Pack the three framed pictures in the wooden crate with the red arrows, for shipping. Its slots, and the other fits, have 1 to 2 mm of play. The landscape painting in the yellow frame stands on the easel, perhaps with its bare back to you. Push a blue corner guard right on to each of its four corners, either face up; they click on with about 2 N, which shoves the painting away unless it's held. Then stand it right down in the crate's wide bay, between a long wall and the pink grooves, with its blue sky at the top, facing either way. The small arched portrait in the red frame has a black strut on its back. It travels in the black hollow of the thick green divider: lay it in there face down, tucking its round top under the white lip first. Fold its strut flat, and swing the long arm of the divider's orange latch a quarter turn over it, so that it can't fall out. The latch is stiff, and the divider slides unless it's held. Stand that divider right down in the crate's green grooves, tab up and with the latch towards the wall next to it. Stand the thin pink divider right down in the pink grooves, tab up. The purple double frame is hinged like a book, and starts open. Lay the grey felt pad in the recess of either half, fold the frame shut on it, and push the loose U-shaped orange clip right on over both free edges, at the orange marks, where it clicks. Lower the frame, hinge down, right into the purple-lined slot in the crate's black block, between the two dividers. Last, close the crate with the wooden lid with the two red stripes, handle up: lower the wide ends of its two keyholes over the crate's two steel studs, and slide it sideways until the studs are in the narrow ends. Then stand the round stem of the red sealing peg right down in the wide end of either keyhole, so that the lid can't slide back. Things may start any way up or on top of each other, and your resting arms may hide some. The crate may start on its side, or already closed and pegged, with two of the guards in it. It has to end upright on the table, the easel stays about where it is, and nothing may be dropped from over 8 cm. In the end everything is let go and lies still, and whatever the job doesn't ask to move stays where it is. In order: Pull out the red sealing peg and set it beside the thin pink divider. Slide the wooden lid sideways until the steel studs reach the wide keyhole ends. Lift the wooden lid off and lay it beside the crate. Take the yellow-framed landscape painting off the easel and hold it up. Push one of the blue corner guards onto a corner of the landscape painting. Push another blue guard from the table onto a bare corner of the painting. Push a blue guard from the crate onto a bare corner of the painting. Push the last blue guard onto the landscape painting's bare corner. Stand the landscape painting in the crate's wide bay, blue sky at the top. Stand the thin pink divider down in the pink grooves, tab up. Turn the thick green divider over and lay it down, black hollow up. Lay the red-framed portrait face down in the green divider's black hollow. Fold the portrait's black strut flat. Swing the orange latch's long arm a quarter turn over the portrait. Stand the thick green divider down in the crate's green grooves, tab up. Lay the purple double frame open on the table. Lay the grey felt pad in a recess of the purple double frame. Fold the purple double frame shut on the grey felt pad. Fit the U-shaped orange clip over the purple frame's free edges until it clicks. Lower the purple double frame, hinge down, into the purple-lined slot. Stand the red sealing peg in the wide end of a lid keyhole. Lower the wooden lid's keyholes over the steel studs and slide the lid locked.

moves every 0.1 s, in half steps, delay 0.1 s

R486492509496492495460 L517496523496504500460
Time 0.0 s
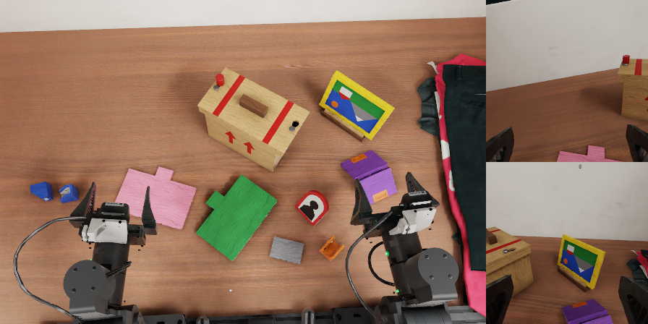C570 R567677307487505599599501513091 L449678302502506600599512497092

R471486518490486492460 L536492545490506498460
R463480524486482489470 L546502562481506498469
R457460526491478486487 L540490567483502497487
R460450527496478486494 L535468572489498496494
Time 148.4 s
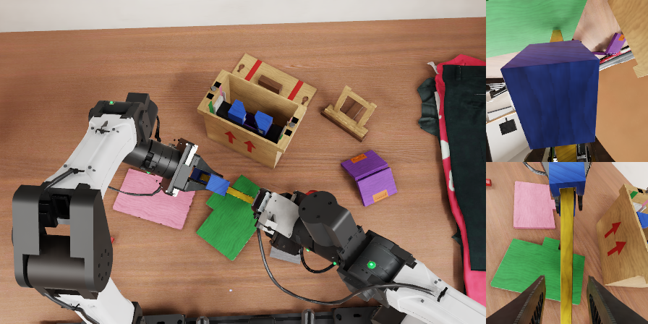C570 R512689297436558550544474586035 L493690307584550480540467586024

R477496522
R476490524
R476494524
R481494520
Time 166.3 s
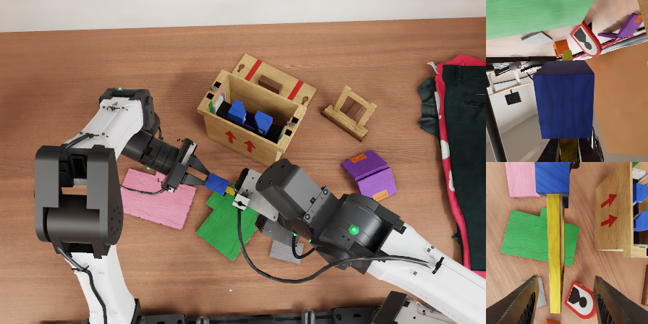C570 R515674300468586539545477586055 L493690306587535466544474586012

R488476585474496497500
R496490577477494498500
R498498576480492500500
R502506576483492501500
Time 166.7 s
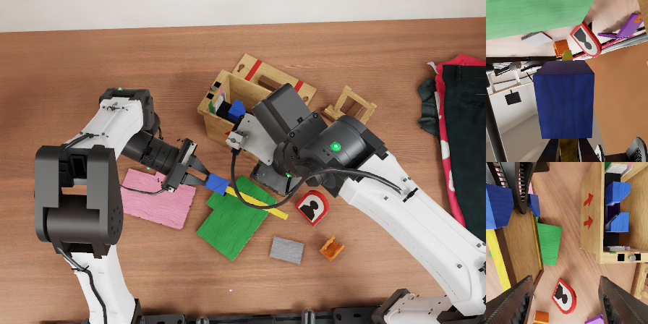C570 R515672315474592528547487587055 L493690306587535466544474586012

R506514574483494501500
R508522574485494500500
R509526573486494502500
R513530571486494502500
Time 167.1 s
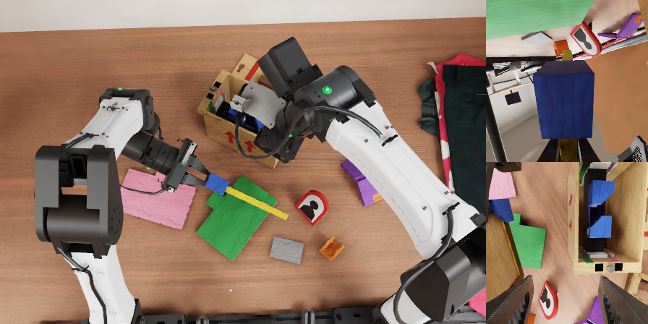C570 R518675327477595521547492588055 L493690306587535466544474586012

R518530571490494502500
R519528569495496503500
R518524558495496503500
R516520548495496504500
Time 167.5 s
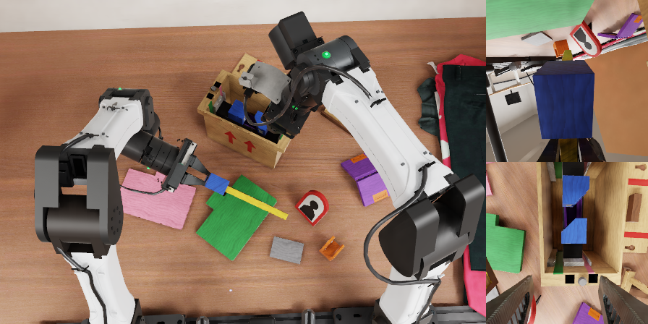C570 R521681339478596516548496588055 L493690306587535466544474586012

R510514535497496503500
R496516515495494504500
R486518502495494504500
R481520498494494505500
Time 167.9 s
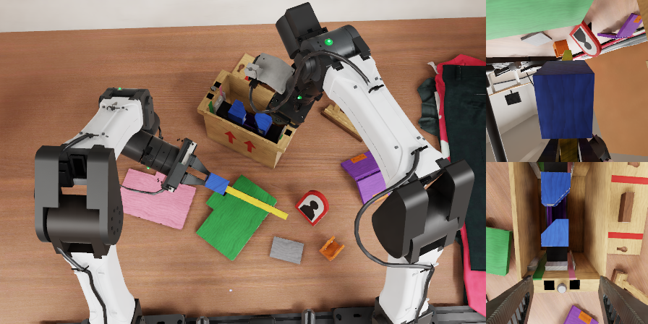C570 R523683344479597516547496588055 L493690306587535466544474586012

R480522496493494503500
R478524495493494503500
R478524495495494503500
R475522494495494504500
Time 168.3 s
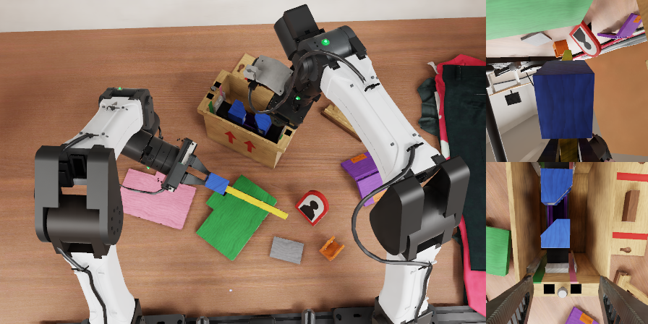C570 R523686344479597514547497588055 L493690306587535466544474586012

R474522492495494504500
R480522490493496503500
R484524490492496502500
R487524491492496502500
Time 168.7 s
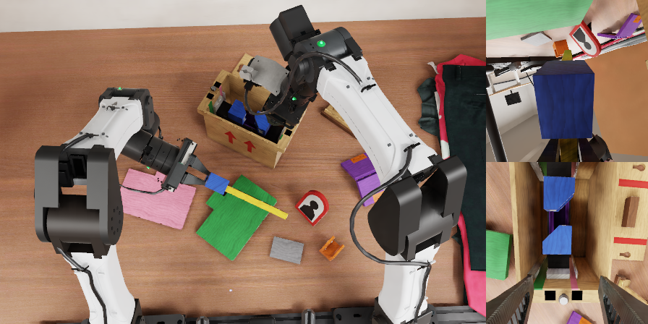C570 R521686344479597515546497589055 L493690306587535466544474586012

R487522491492496502500
R489518490493496503500
R489518490493496503500
R489516490493498503500
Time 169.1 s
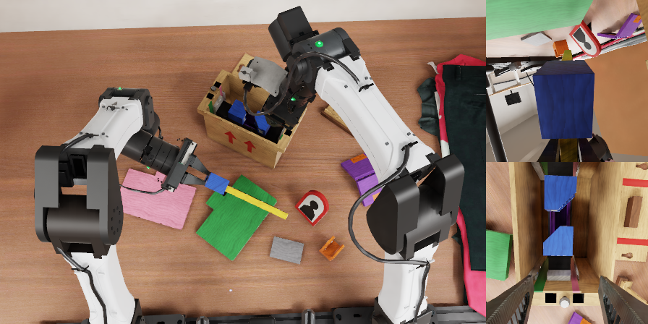C570 R521687344478597513545498589055 L493690306587535466544474586012

R492514493495498503500
R496510495
R499504498
hold
